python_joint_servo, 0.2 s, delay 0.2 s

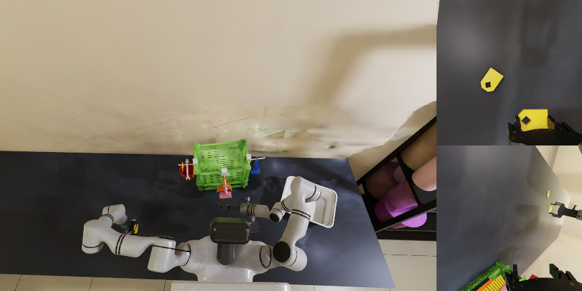R joints 82 66 156 -119 112 -39 218, 274 17 194, 25 80 -55, -22 60 77, 63. L joints -9 -38 144 83 72 44 96, 170 516 75, 0 1 -100, 100 9 0, 52. Camera -126 14 1422, 54 2 -84, 3 -100 -1
right.servo_j([1.436, 1.160, 2.721, -2.085, 1.952, -0.673, 3.808])
right.gripper.move(0.063)
left.servo_j([-0.163, -0.658, 2.517, 1.454, 1.263, 0.776, 1.673])
left.gripper.move(0.052)

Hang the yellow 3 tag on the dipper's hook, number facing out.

right.gripper.move(0.064)
left.servo_j([-0.158, -0.632, 2.509, 1.469, 1.249, 0.784, 1.673])
left.gripper.move(0.011)
